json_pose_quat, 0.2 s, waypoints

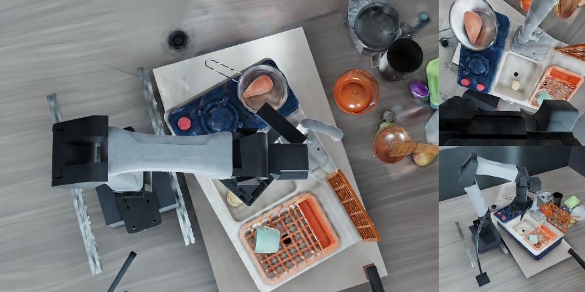R 175 -77 191, 4 5 -100, 51 -86 -3, 49. Camera 126 -181 1525, 4 13 -99, 95 -30 0
{"arm": {"position": [0.175, -0.077, 0.191], "rotation": [0.020, -0.964, -0.263, -0.026], "gripper": 0.049}}

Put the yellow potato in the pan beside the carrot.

{"arm": {"position": [0.180, -0.091, 0.158], "rotation": [0.007, -0.955, -0.295, -0.016]}}
